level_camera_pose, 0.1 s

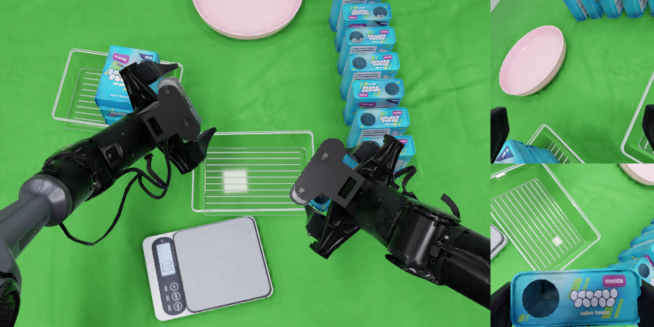R 111 748 288, -28 77 57, 56 -34 75, 81. L -80 786 429, 51 49 71, 50 50 -71, 99. Camera 948, 0 92 39, 100 0 0
R528687322472577557556466575081 L480697357551549571550550429099

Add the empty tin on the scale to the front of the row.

R541694323484584552581481556074 L473700368526560575572540443100
